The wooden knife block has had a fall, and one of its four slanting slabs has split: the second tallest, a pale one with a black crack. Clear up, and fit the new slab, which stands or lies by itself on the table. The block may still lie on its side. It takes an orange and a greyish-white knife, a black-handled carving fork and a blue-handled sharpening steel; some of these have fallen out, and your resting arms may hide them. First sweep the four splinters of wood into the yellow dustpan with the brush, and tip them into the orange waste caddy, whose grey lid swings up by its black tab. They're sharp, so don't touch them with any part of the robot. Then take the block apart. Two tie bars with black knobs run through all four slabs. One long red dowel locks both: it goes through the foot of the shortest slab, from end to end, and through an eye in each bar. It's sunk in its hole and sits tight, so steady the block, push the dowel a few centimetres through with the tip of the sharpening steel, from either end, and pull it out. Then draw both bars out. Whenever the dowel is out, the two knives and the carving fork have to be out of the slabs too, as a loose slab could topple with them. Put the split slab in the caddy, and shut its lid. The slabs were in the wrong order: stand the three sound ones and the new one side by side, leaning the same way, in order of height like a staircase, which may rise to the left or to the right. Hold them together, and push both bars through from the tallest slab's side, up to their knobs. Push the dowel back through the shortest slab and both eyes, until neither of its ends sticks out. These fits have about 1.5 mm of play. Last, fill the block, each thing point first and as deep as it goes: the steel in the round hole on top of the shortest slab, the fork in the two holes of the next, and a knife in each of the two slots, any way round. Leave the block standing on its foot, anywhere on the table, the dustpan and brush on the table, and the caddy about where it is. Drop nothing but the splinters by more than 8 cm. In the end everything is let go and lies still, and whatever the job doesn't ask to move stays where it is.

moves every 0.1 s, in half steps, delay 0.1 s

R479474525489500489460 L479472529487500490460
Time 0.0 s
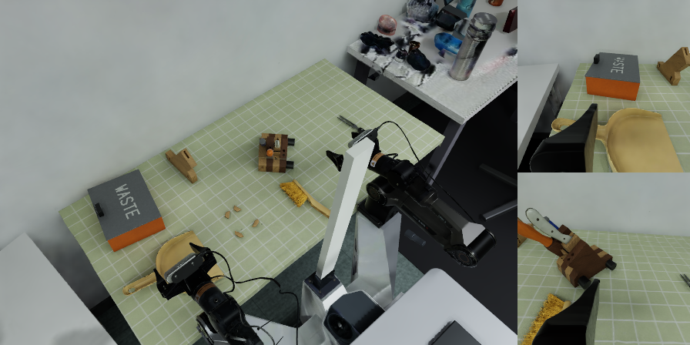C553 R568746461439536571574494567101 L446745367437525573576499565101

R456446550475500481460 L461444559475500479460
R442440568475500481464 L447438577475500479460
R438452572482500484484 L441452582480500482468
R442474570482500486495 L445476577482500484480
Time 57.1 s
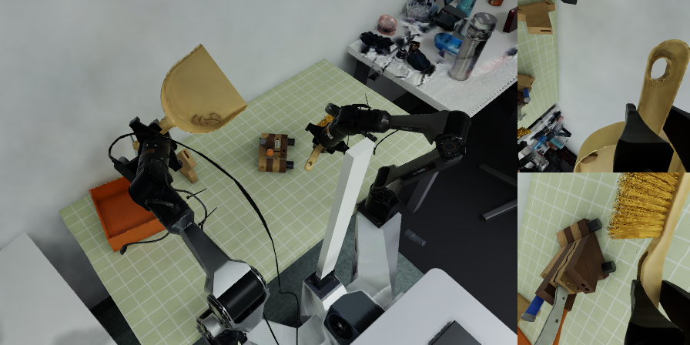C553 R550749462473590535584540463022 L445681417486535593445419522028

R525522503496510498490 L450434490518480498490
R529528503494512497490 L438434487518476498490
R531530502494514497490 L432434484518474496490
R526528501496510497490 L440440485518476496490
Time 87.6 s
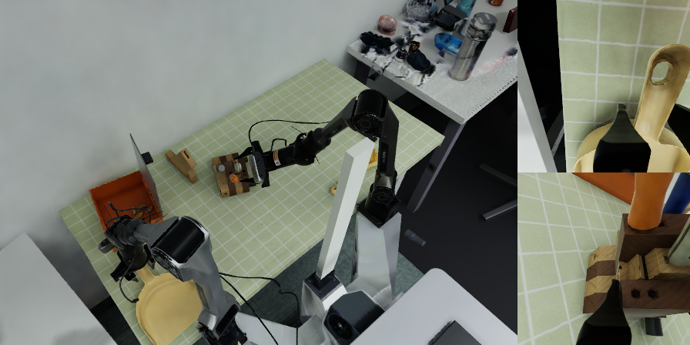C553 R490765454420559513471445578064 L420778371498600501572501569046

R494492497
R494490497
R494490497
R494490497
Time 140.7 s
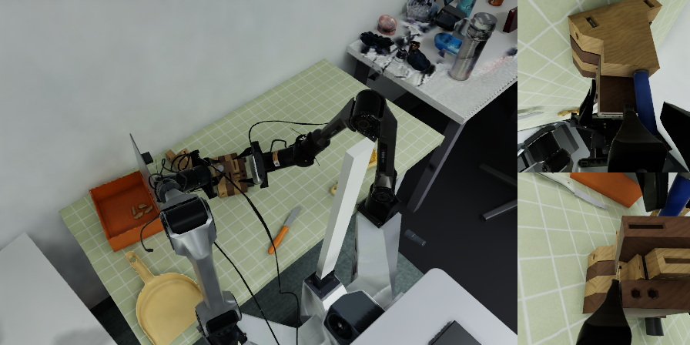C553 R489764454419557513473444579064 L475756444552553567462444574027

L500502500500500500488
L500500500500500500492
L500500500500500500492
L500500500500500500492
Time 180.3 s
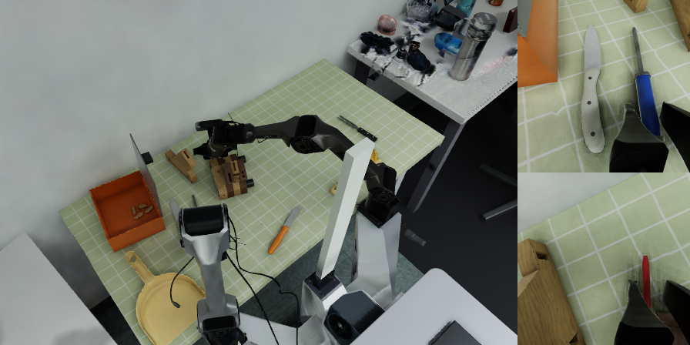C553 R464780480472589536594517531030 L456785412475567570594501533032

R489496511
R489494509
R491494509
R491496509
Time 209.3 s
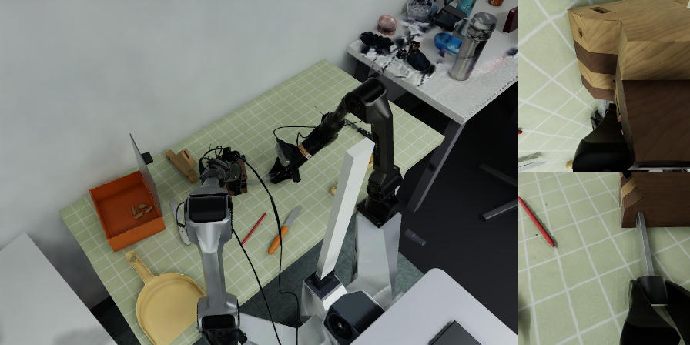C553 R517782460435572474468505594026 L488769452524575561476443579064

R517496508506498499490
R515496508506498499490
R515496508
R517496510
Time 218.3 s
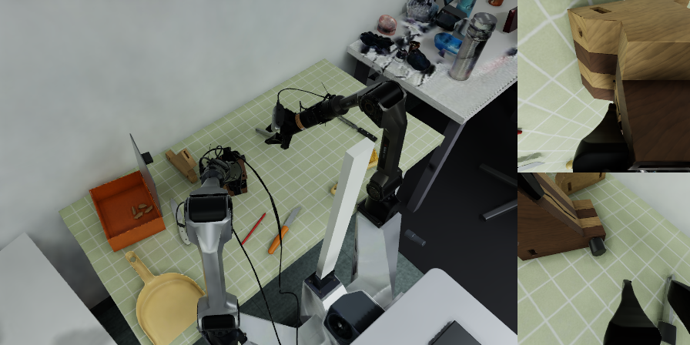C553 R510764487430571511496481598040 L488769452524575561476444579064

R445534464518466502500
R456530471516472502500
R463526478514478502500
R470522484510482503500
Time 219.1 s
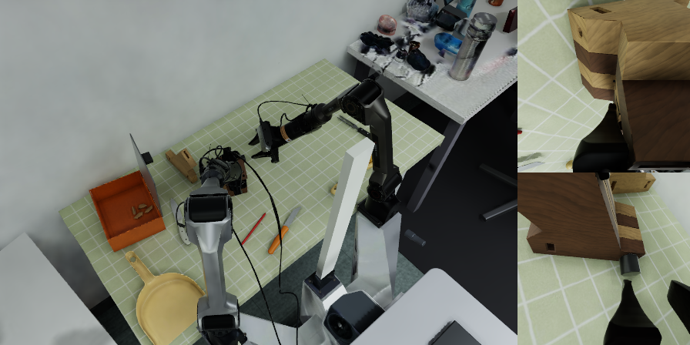C553 R500773481428569503474469591040 L488769452524575561476444579064

R487510492504492502500
R487510492504492502500
R487510492504492500500
R491504495
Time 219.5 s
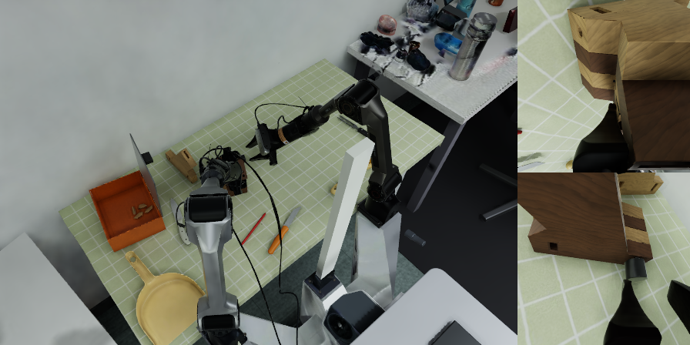C553 R498775480428569501470467590040 L488769452524575561476444579064

R496502497
hold
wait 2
R488510497
R479518496
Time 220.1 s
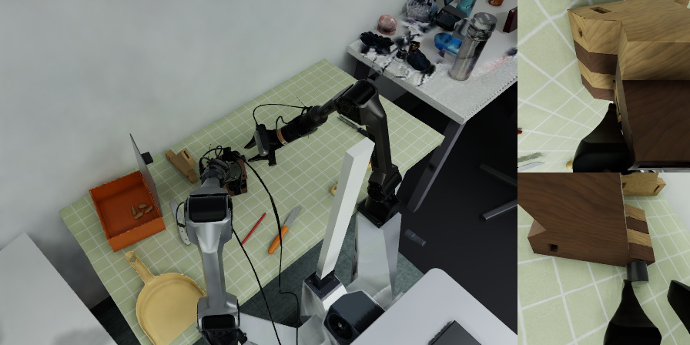C553 R497775479428569501469466589040 L488769452524575561476444579064

R475520497500498500500
R480516500
R482512502
R484510504
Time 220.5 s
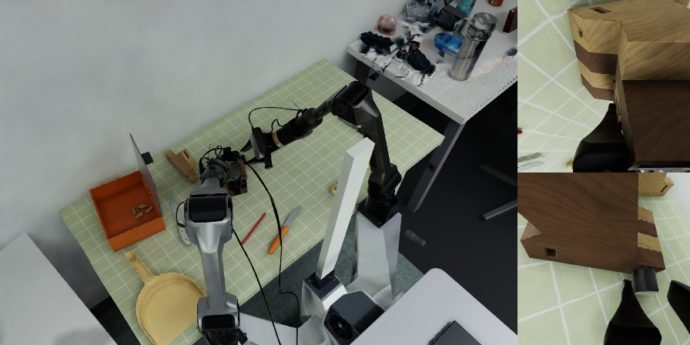C553 R493778479428569499467467588040 L488769452524575561476444579064

R486510504
R486512504
R486512504
R490510503
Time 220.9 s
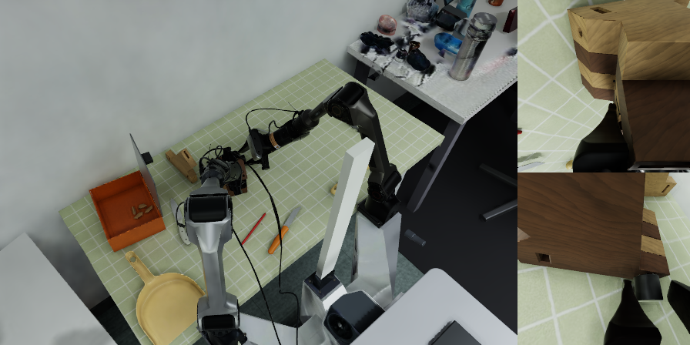C553 R491780479428569499467467588040 L488769452524575561476444579064

R494506503
R498502504
R500500504
R500502504
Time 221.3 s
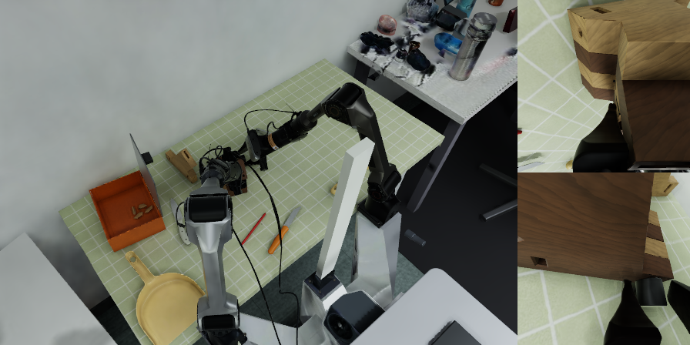C553 R490781479427569499467467588040 L488769452524575561476444579064

R500502504
R500500504
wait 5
R500500502500500500476
R500500502500500500476
R500500502500500500487
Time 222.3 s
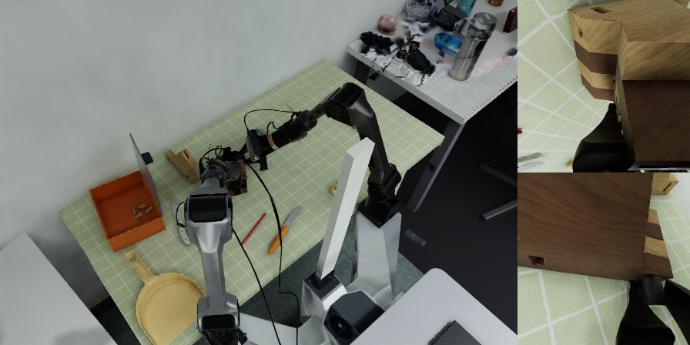C553 R490781479428569500467466588029 L488769452524575561476444579064

R500500500500500500489
R500500500500500500489
R500500500500500500489
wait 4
R508500503
R519498506
R525498505
R533498506
R535498508
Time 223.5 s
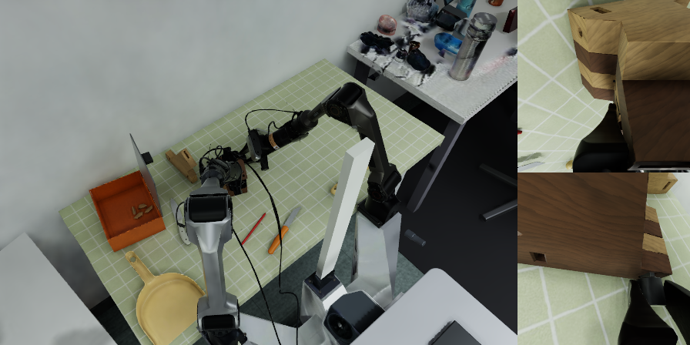C553 R491781479428569500468467589028 L488769452524575561476444579064

R535498508
R539498509
R543496509
R546496511
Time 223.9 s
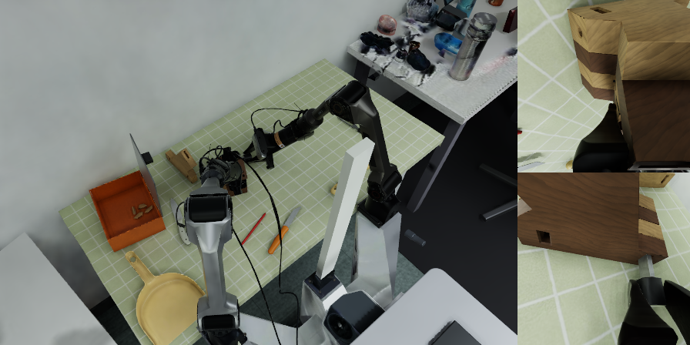C553 R496781481428569500468467589028 L488769452524575561476444579064

R548496510
R546496511
R548496510
R546496511
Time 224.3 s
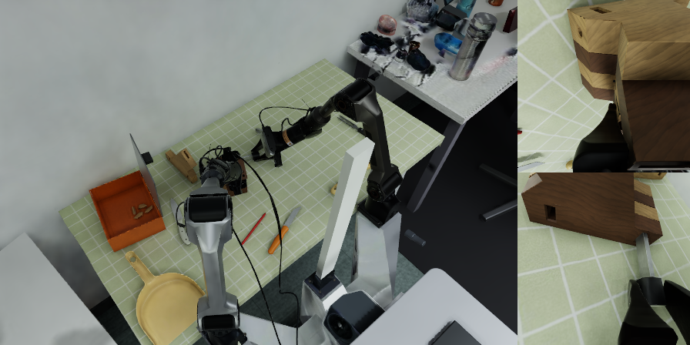C553 R503781483428569500468467589028 L488769452524575561476443579064

R546496511
R543496509
R539496507
R533494506
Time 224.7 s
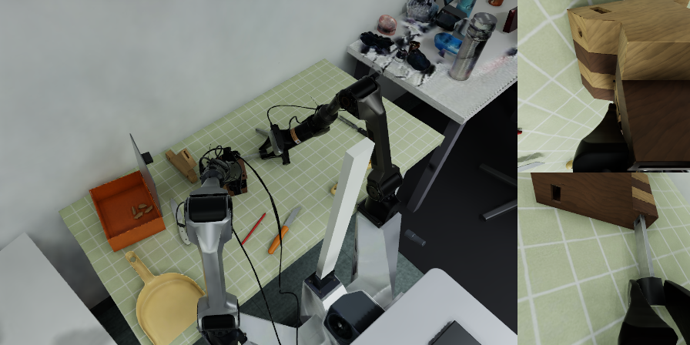C553 R510781486428570500468467589028 L488769452524575561476443579064

R522494501
R518492498
R516492496
R518492496
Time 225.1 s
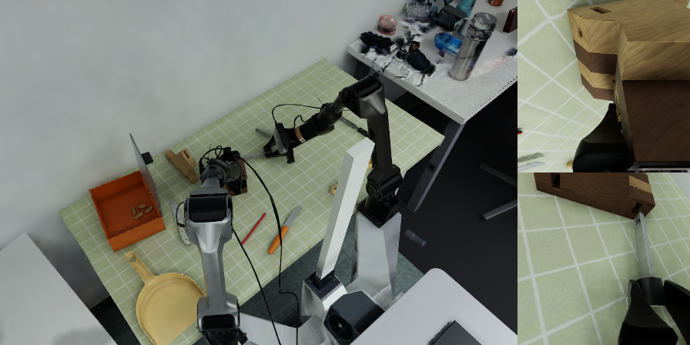C553 R513782487429570500468467589028 L488769452524575561476443579064

R520492498
R518492496
R511492495
R505492493
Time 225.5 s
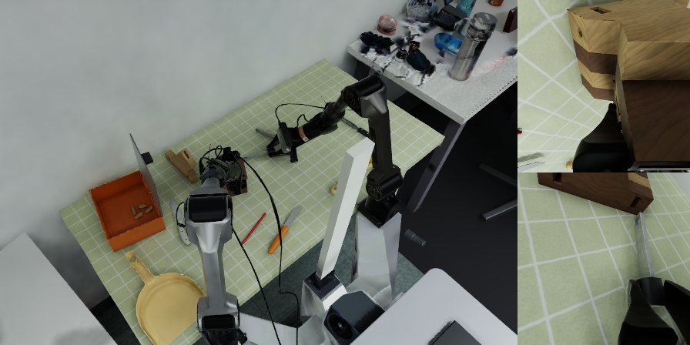C553 R516782488429570500468467589028 L488769452524575561476443579064

R503490492
R503490492
R503492492
R503492492
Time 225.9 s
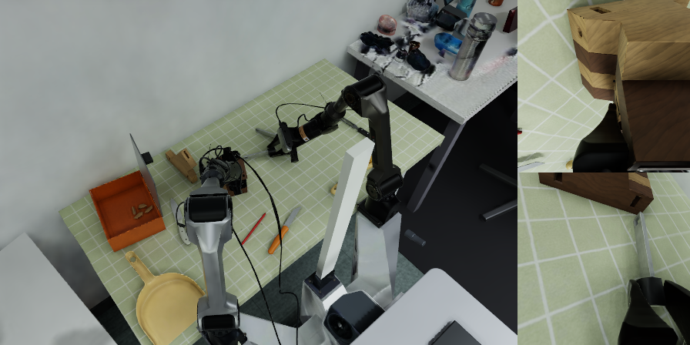C553 R516782488429570500468467589028 L488769452524575561476443579064

R503492492
R503492492
R503492492
R503492492
R503492492
R503492492
R501494494
R500496496
hold
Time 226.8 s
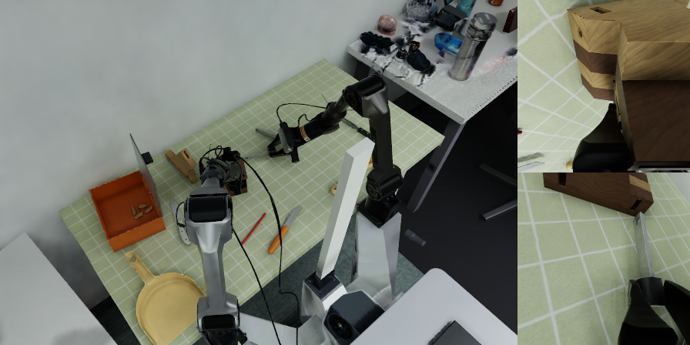C553 R516781487428569499468467589028 L488769452524575561476443579064

hold
hold
R513474510500506500490 L500500500500500500524
R527450523500512500490 L500500500500500500524
R525452523500514498490 L498498502500500500516
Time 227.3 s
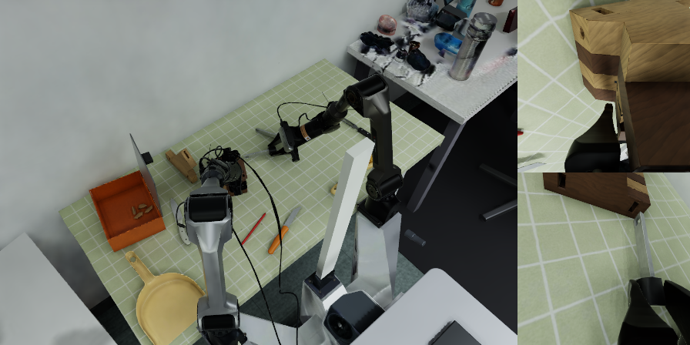C553 R517778488427568500468466589028 L488770451524576560476444580078

R536462534498522498490 L499486506
R548470545498528496490 L501484506
R559472555498532496490 L501484508
R564478563498536496490 L501484508
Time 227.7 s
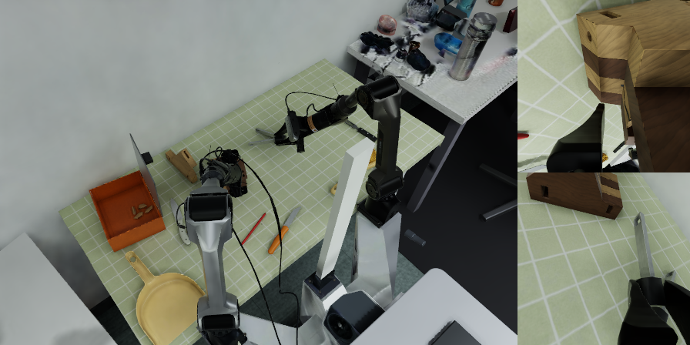C553 R523770493427568508478465591028 L488771451523577559477445580087

R564488561498536496490 L501484508
R561494557498534498490 L501484508
R543500539498524498490 L501484508
R535504536498522498490 L501484506
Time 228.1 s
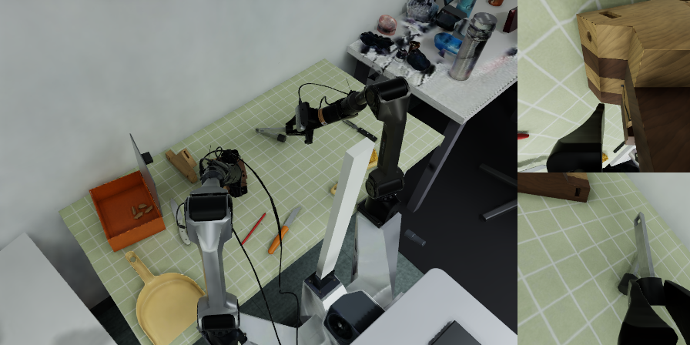C553 R532767501430569520492465594028 L488771451523577560477445580087

R530506533498522498490 L501486506
R530508535498522498490 L500488504
R528510531498520500490 L500488504
R525508527498516500490 L500490502
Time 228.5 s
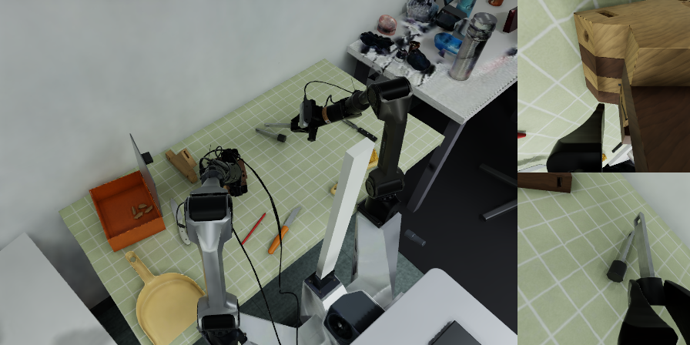C553 R536768505432569525501466594028 L488770451523577560476445580087

R521510522498514498490 L500490502
R521512520498512498490 L500490502
R519514520498512498490 L500490502
R521514520498512498490 L500490502
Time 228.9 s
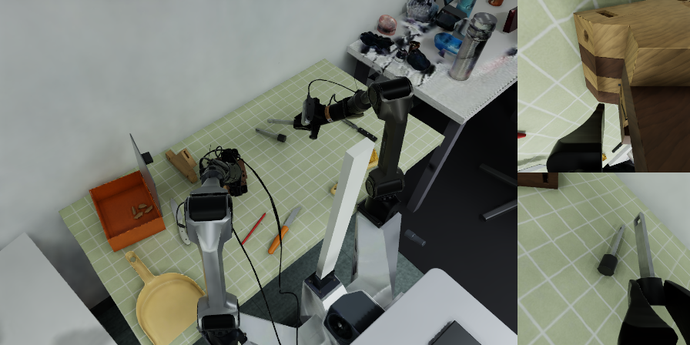C553 R539767508433568530507466594028 L488770451523577560476445580087

R516514516498510498490 L500490502
R514514512498508496490 L500490502
R509512509498506496490 L502490502
R507512507498506496490 L502490502
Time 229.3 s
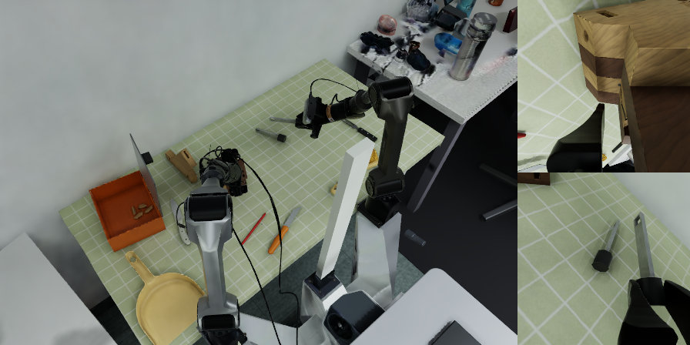C553 R540768509434568531509465593028 L488770451523577560476445580087

R507512505498506498490 L500490502
R507512505498506498490 L500490502
R505510505 L500490502
R505510505 L500490502
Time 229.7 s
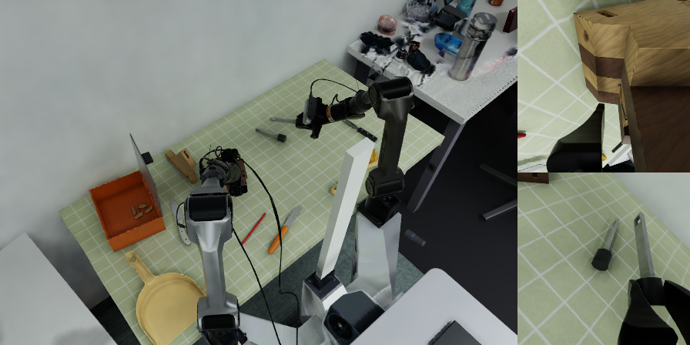C553 R541768509434568532509465593028 L488770451523577560476445580087

R505510505 L500490502
R505510505 L500490502
R505510505 L500490502
R505510505 L500490502
R504508503 L500492502
R502506504 L502494502
L502494502
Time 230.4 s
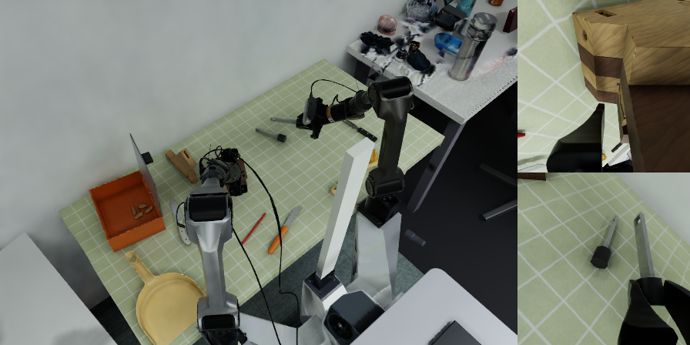C553 R541769509435569532511466593028 L488770452523576560476444580087

L500494502
L500494502
L500494502
L500494502
L500494502
L502494502
L502494502
L500494502
L492474485
L486456467
L486440451502504504500
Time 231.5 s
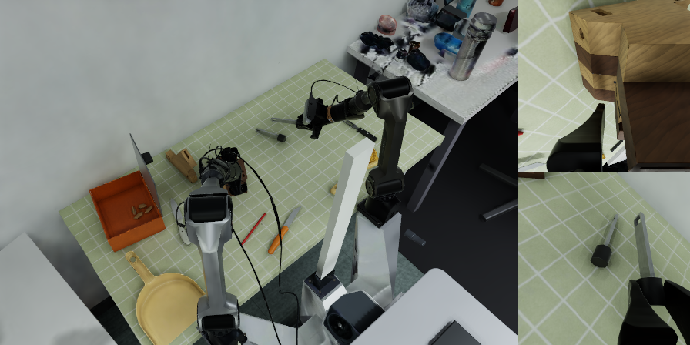C553 R541769509435569532511466594028 L488768451523576561476443579087

L487438445501508506500
L502446451504518516500
L511456460505528524500
L514466468506534530500
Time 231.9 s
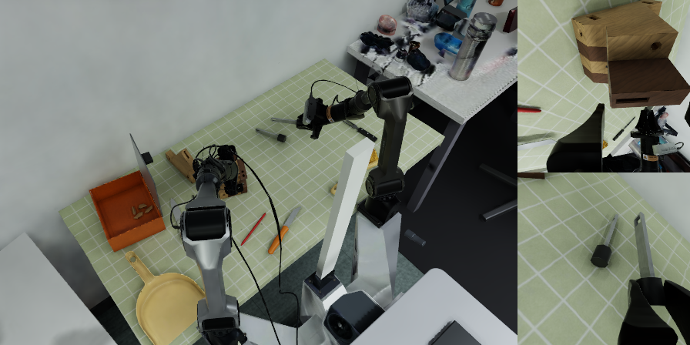C553 R541769509435569532511466594028 L486757444523575562484441579087

L517472474506536534500
L515476476504538536500
L510474481505536540500
L502476486505536542500
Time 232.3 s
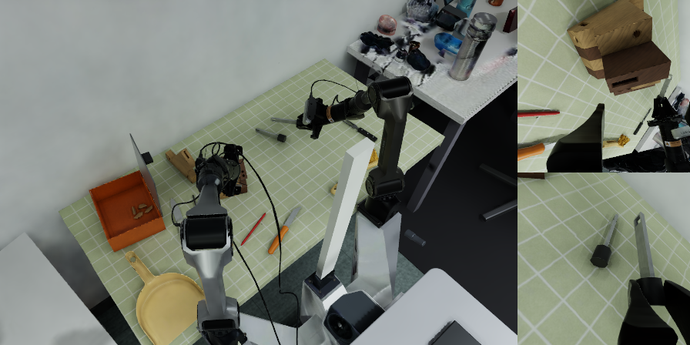C553 R541769509435569532511466594028 L487753440522578559509438578087

L497478488503532542500
L489482493501528542500
L484482498501526544500
L474484505502522546500
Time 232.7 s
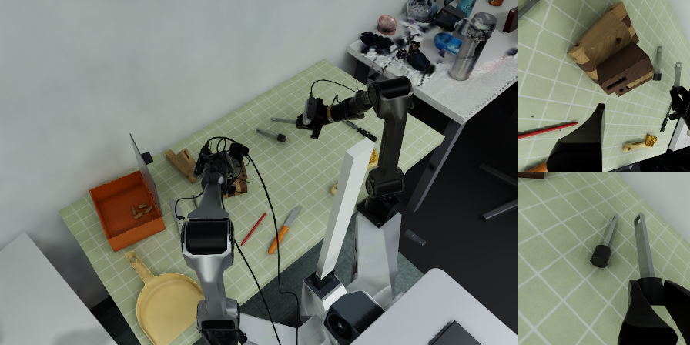C553 R541769510435569532511466594028 L484749438512582556540444573087

L469484510500520546500
L462486517500516548500
L457490523498512549500
L448498533498508551500
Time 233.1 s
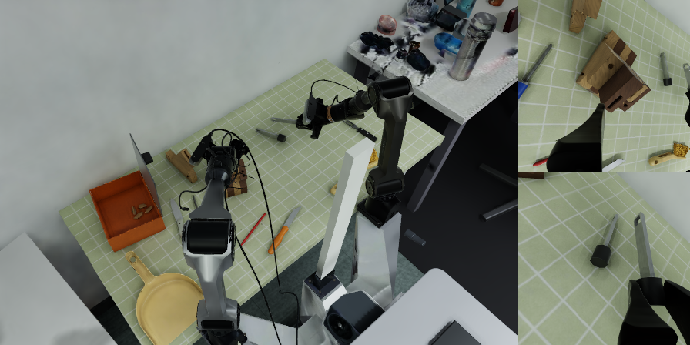C553 R541769510435569532511466594028 L479745440498582557558455568087

L442502539498504551500
L435504546498502551500
L430506551498500551500
L425510549498500549500
